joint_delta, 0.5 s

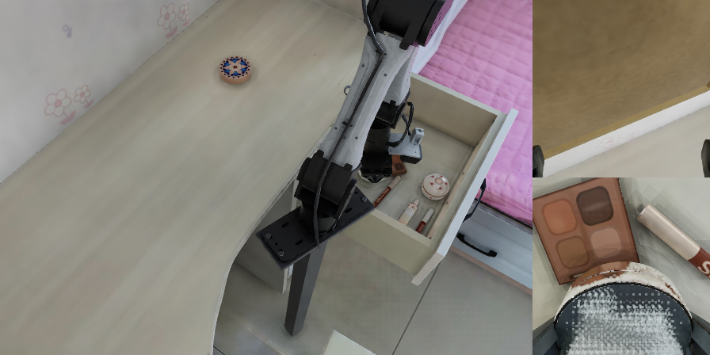R joints -66 129 39 7 7 60, 93 -575 72, -6 -17 -98, -80 60 -6, 72. L joints -23 53 66 -48 -20 -12, 278 251 545, 85 0 -53, -1 -100 -1, 98. Camera -240 -36 946, 44 -30 -85, -56 -83 0

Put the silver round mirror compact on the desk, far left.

R437200535174468249459
